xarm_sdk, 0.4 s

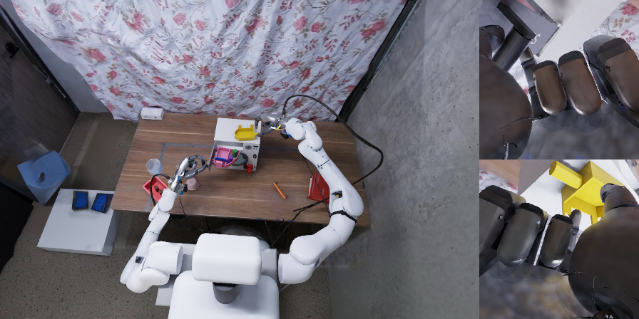R 650 -80 376, -5 29 -95, -99 -16 0, 32, tips -63 -141 232, -64 -185 231, -25 -141 141, -5 -144 132, 11 -151 128. L 513 174 263, 30 -94 -17, 95 30 0, 13, tips -66 152 213, -68 177 217, -35 149 126, -21 153 116, -2 162 108. Camera -126 -21 1383, 52 2 -86, 7 -100 2
right.set_servo_cartesian([649.9, -79.6, 376.1, 180.0, 17.3, -81.1])
right.set_gripper_position(287)
right.move_thumb(-63.2, -141.3, 232.2)
right.move_index(-63.7, -184.7, 231.2)
right.move_middle(-24.7, -141.5, 141.1)
right.move_ring(-5.1, -143.5, 131.5)
right.move_little(10.8, -151.3, 128.2)
left.set_servo_cartesian([513.1, 173.6, 263.1, 179.2, 80.2, 106.7])
left.set_gripper_position(115)
left.move_thumb(-65.9, 152.4, 212.9)
left.move_index(-67.6, 177.1, 217.3)
left.move_middle(-34.8, 149.2, 125.5)
left.move_ring(-21.5, 153.5, 116.2)
left.move_little(-2.5, 162.2, 108.3)

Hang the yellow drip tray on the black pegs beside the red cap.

right.set_servo_cartesian([673.5, -86.1, 333.9, 180.2, 16.8, -80.7])
right.set_gripper_position(275)
right.move_thumb(-63.7, -140.5, 232.3)
left.set_servo_cartesian([503.9, 137.9, 264.0, 180.9, 80.0, 114.6])
left.set_gripper_position(105)
left.move_index(-67.6, 177.3, 217.3)
left.move_middle(-34.9, 149.2, 125.4)
